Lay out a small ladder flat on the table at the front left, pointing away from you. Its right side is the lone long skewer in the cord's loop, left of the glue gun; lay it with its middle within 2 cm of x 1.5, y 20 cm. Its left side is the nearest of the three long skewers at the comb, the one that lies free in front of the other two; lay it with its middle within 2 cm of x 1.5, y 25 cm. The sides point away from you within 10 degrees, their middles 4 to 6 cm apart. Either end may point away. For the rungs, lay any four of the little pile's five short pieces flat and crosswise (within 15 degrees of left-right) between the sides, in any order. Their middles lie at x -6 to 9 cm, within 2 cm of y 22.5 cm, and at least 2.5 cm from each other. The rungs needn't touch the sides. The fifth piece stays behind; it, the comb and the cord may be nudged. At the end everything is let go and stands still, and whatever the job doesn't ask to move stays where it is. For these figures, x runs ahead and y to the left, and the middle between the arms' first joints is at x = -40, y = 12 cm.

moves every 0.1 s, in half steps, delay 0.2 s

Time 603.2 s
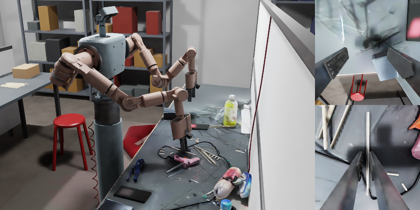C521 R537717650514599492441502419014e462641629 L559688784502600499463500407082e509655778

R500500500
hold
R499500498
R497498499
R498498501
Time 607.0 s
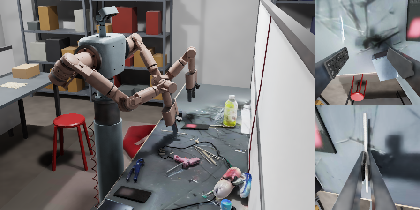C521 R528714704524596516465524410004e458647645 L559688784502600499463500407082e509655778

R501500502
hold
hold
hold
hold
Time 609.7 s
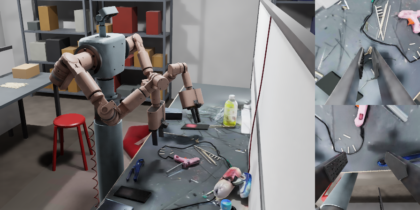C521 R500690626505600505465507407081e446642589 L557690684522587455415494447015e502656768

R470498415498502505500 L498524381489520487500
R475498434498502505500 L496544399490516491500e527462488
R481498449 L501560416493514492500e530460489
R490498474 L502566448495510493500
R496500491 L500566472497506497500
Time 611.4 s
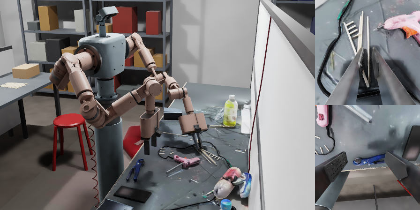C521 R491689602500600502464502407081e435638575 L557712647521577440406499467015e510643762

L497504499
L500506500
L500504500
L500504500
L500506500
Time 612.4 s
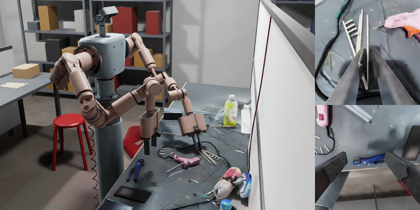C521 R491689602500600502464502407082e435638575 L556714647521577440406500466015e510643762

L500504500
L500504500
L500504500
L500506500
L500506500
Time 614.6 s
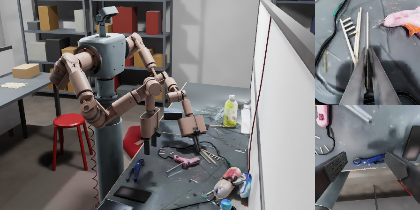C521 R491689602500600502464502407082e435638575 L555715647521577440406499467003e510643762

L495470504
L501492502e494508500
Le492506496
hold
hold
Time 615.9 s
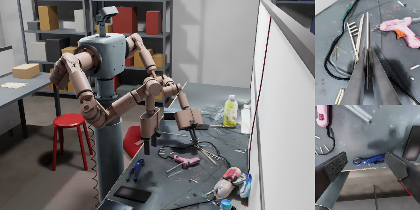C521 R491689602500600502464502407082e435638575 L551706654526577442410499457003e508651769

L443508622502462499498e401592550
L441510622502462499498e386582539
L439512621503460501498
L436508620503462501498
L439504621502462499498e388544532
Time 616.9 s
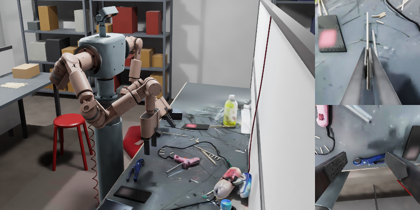C521 R491689602500600502464502407082e435638575 L525708713559577474458502409003e464682792

L489538515
L495520504500500500514
L500504504500500500512
L501500502
hold
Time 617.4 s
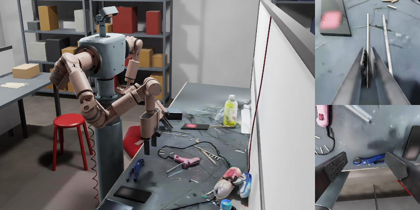C521 R491689602500600502464502407082e435638575 L521715719560577479464502407013e455684796

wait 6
L516480481502512499500
L533460462504524500500
L551466449507538502500
L560482443507550502500e584488490
L559490448507554502500e591486504
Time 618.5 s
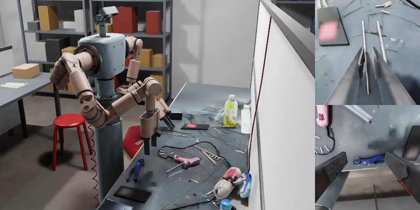C521 R491689602500600502464502407082e435638575 L525711714556578474451506413015e461683795

L552496457508554504500
L549496466507554502500
L545494472509552501500
L543496477510552503500
L542496476510554503500
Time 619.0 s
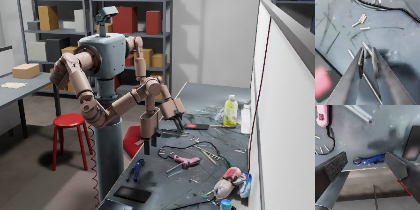C521 R491689602500600502464502407082e435638575 L537710702535582456414510450015e487678796

L548494473509554501500
L546494470508554504500
L551494466510552503500
L554492461510552503500
L555492458508552504500
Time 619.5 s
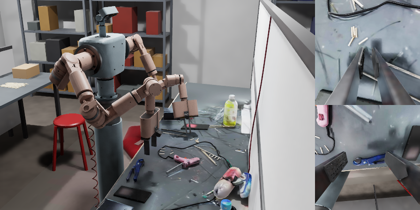C521 R491689602500600502464502407082e435638575 L547711695508588452401510502015e513661795

L551490455508550504500
L537498467505534502500
L521504475503518501500
L507504485501508502500
L502498495e503478486
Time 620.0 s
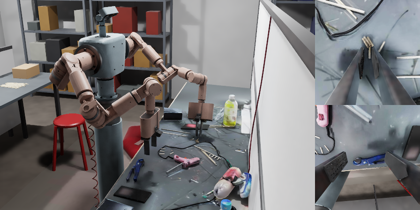C521 R491689602500600502464502407082e435638575 L560712687488591460410508544015e527635778

L501496497
hold
hold
hold
L497502499
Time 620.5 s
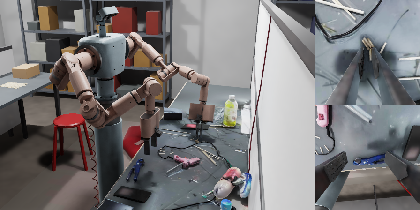C521 R491689602500600502464502407082e435638575 L560713686486591460411506545015e527630773

L496502500
L496502500500502500500
L496502500
L495502498
L496502500
L496502500e508492505
L497502499e508490505
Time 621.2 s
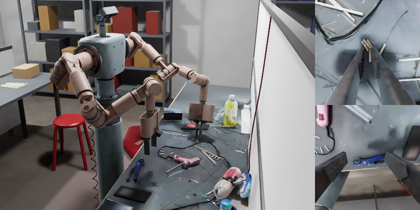C521 R491689602500600502464502407082e435638575 L559712685486591460412506546015e527631773

L499506503
L502504499
L500504500
L500504500
L500504500
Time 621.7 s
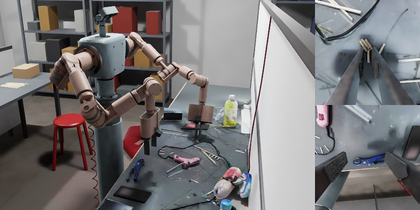C521 R491689602500600502464502407082e435638575 L558714686486591461412506546015e527630774

L500504500
L500504500
L500504500
L500504500
L500504500
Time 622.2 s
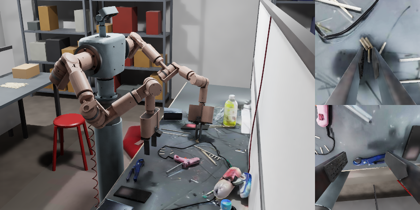C521 R491689602500600502464502407082e435638575 L559715686486591461412506546015e527630774

L499504498
L499504498
L498504501
L498506501
L500506500
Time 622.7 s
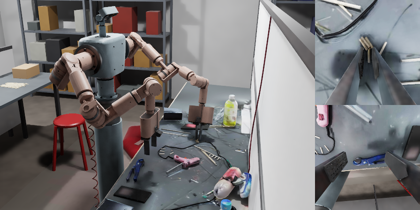C521 R491689602500600502464502407082e435638575 L559716686486591461412506546015e527630773

L500504500
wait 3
L501498502
L501496502
hold
hold
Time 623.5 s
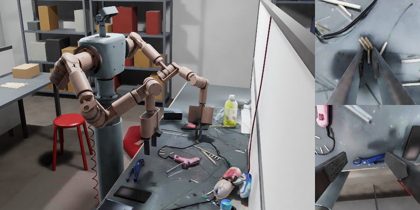C521 R491689602500600502464502407082e435638575 L558716685486591460412506546015e527630773

hold
hold
L498502501500500500486
L500502500500500500486
hold
hold
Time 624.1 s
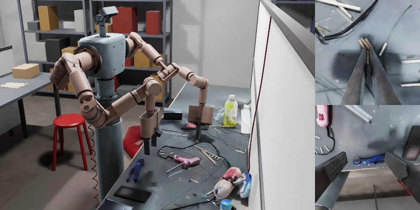C521 R491689602500600502464502407082e435638575 L558716685486591460412506546003e527631773

L498490501
L498480501
L495474504
L490472508
L493484505
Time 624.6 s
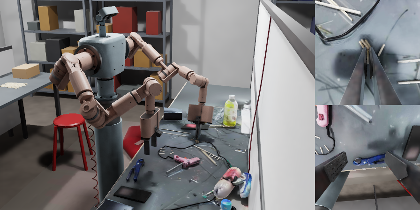C521 R491689602500600502464502407082e435638575 L558713685485590460412506546003e527631775

hold
hold
hold
L482496513
L461492527503498501498
L431498549503496503498
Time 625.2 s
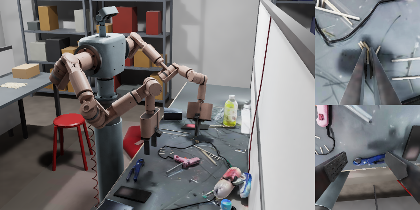C521 R491689602500600502464502407082e435638575 L556710686486590460411506546003e528634779

L408502562501494504498
L397508573501494504498e460596581
L394508576503494503498e445596570
L399508568501494504498
L408506562501494504498
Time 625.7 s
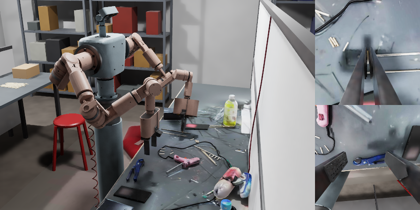C521 R491689602500600502464502407082e435638575 L534709700485591461409503541003e524650797

L428520548501494504498
L445532536e445554523
L470532522e449544506
L485532510
L494516502501498502514
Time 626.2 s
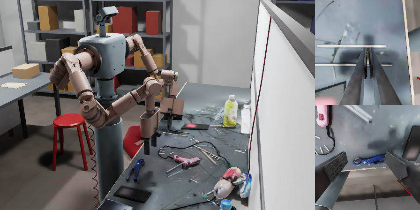C521 R491689602500600502464502407082e435638575 L516713714485591462407500536003e513665809

L500504500501498502512
L499500498
hold
hold
hold
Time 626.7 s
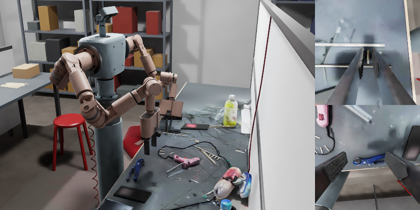C521 R491689602500600502464502407082e435638575 L515716714485591461407499535015e511667808

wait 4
L509482495501504497500
L517462487500508496500
L547464459499522492500
L572478436500536489500e545442421
L585488425501538487500e541430405
L585490419500538487500
L581492425500536489500
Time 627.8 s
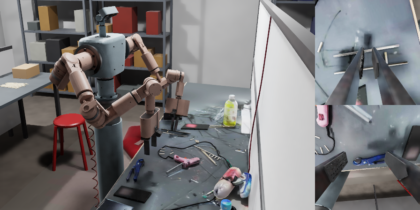C521 R491689602500600502464502407082e435638575 L526711705483593466416505554015e518657797

L578494434502532489500
L562494443500526489500
L548498452502520493500
L531510469500512496500
L514514480499506498500
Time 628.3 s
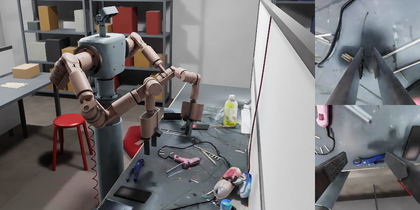C521 R491689602500600502464502407082e435638575 L545712689483595472438512578015e524636775

L504512492
hold
hold
hold
hold
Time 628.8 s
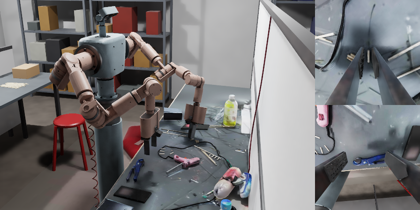C521 R491689602500600502464502407082e435638575 L548714686483595473442513581015e523629766

hold
L497502499
L497504499
L497506499500498500500
L497504499
L497504499
L498504501
L500504500e507496508
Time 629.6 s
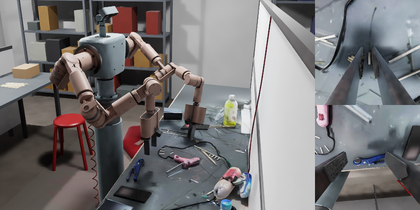C521 R491689602500600502464502407082e435638575 L548714685483595472441513580015e523629766

L500506500e507496506
L501506502
hold
L501504502
L501504502
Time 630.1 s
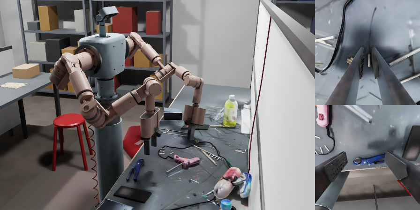C521 R491689602500600502464502407082e435638575 L547715684483594472442513580015e523629766

L500506500
L500506500
L500506500
L501506502
L500504500
L500504500
L500500500
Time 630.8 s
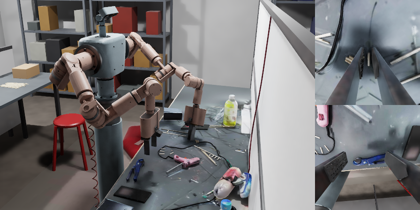C521 R491689602500600502464502407082e435638575 L548716685483595472441513580015e523629766

hold
L498500501
L499498503
hold
hold
hold
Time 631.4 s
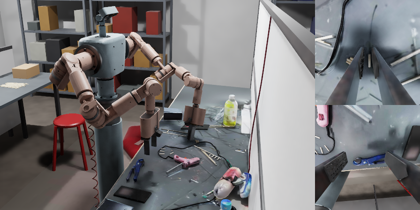C521 R491689602500600502464502407082e435638575 L547716684483594472442513580015e523629766

hold
L500502500500500500486
L500502500500500500485
hold
hold
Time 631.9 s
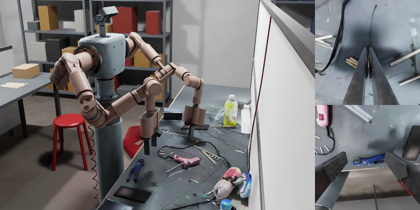C521 R491689602500600502464502407082e435638575 L547716684483594472442513580001e523629766

L500492500
L498482501
L496474506
L493470509
L496484506
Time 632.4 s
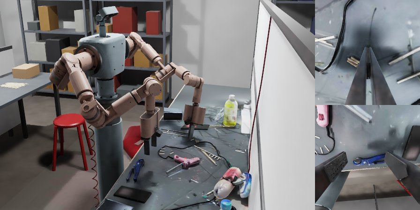C521 R491689602500600502464502407082e435638575 L547714685483594472441513580000e524629767

L499496503
hold
hold
hold
hold
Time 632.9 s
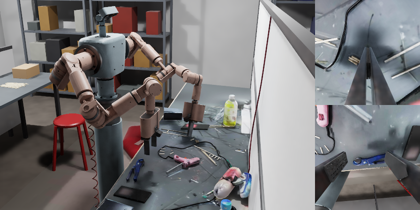C521 R491689602500600502464502407082e435638575 L546711686483594472442513580000e525630770

L512502487500476504514
L522502473496452508514
L525502465496448508506
L526502467497448510500
L526500467497448510500
L525500465496448508500
L523502466496448508500
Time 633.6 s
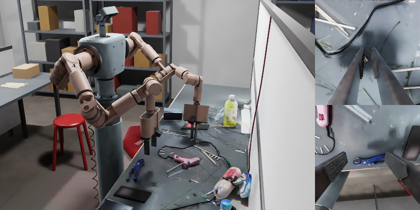C521 R491689602500600502464502407082e435638575 L552711679490593464412508546014e523631769

L523502466495448510500
L523502466497450510500
L522502468496454508500
L511506485497476503500e500494496
L501512502e508502510
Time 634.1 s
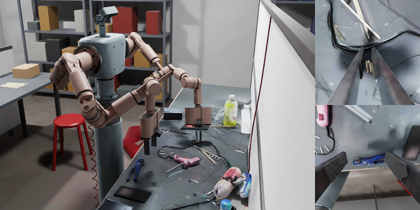C521 R491689602500600502464502407082e435638575 L559712670501591460400500497014e520631764

L500512511
L500512511
L500506506
hold
hold
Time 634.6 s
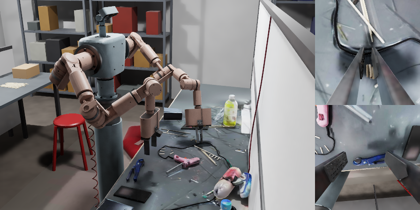C521 R491689602500600502464502407082e435638575 L559714670503591458400499491014e521632765

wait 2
L505504507
L509508512500498500500
L505510513
L502510510
L499508513
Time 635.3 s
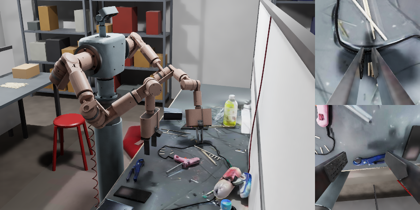C521 R491689602500600502464502407082e435638575 L560715671503591458400499490014e521633766

L499504520
L499504520
L499502515
L498502507500500500486
L501502502500500500486
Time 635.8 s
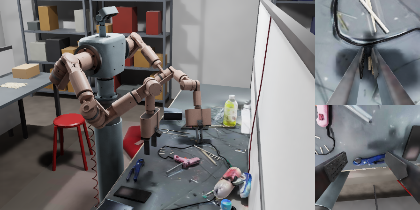C521 R491689602500600502464502407082e435638575 L560716675503591458400499490014e522636771

L500500500
hold
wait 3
L500492500
L500484500
L496474506
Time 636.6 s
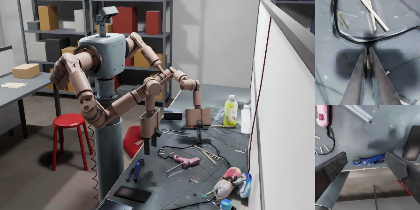C521 R491689602500600502464502407082e435638575 L560716676503591458400499490003e523637772

L491468510
L494480507
L499496503
hold
hold
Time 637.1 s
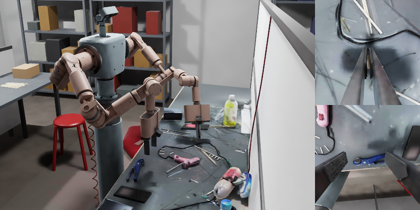C521 R491689602500600502464502407082e435638575 L559710677503591458400499490003e524638776

hold
L484494515500506500498
L466488528500512500498
L441496554502522499498
L420502573502528499498
L410506583500532500498e479572574
L408506586501534502498e468572568
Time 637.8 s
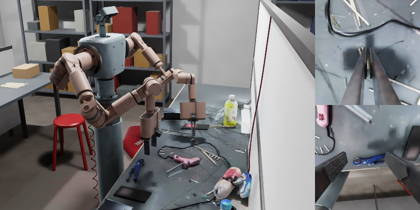C521 R491689602500600502464502407082e435638575 L549709684499591458400500502003e525644784

L413506575501528502498
L419506569500526500498
L439520555500522500498
L456532542501516502498e465542526
L475532524501508502498e460540508
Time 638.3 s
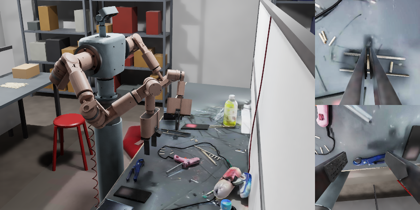C521 R491689602500600502464502407082e435638575 L527710703488591460405500530003e520657801

L486528509
L494516502500500500514
L498506501500500500512
hold
hold
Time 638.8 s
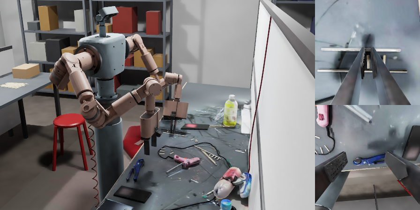C521 R491689602500600502464502407082e435638575 L522716708485591461406499535013e515663804

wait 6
L510478492499506498500
L519458482499510496500
L551464453499526492500
L575478427498542488500
L583484420495542487500e534418402
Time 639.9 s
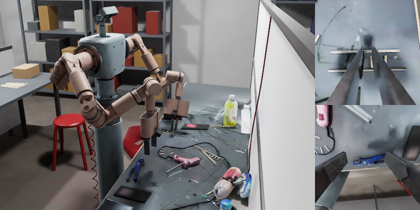C521 R491689602500600502464502407082e435638575 L525712706483591463410501543015e518658800

L580490423496542489500e523410395
L565494433497534493500
L555498447497524493500
L531504463498514494500
L516516481501506497500
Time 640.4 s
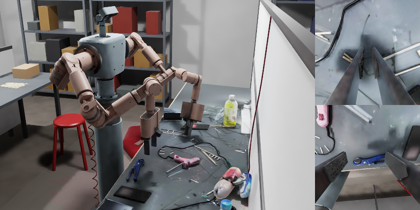C521 R491689602500600502464502407082e435638575 L545712689480592467433511574015e525638777

L505510490
L500500496
hold
hold
hold
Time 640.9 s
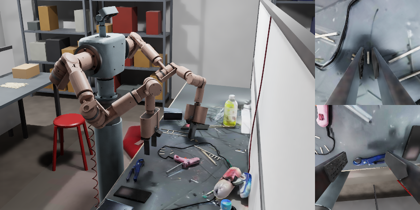C521 R491689602500600502464502407082e435638575 L548714685480593468437513577015e524629768

L499502498503488503500
L499506496507478506500
L498510494508476505500
L496510495508476505500
L496510495505488502500
L499512498
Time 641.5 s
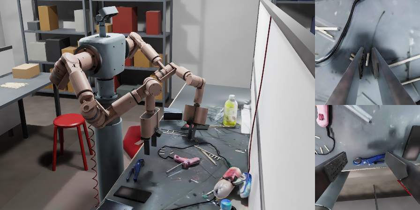C521 R491689602500600502464502407082e435638575 L548715684481593469425506566015e523629767

L500510500e504492500
L500504500e508494504
L499500498500500500486
L501502502500500500486
L503500501
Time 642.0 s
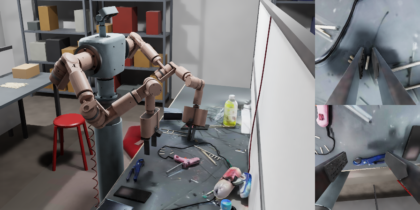C521 R491689602500600502464502407082e435638575 L547717683481594470423505564009e523627765

hold
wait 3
L500492500
L500484500
L496476506
L492470512
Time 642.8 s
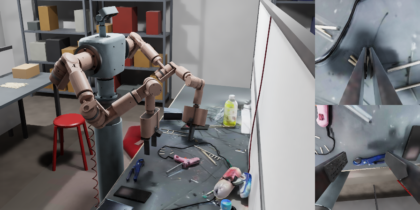C521 R491689602500600502464502407082e435638575 L547716683481593470423505564004e523628766

L497482510
L500498506
hold
hold
hold
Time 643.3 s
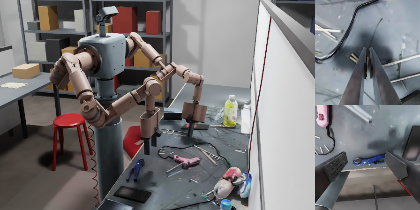C521 R491689602500600502464502407082e435638575 L546711685481593470423505564004e525631771

L484494519500486500498
L469488537501474502498
L451498568501464502498
L437508588503450501498
L442524578502460499498e446610578
L455534562501470502498e432598547
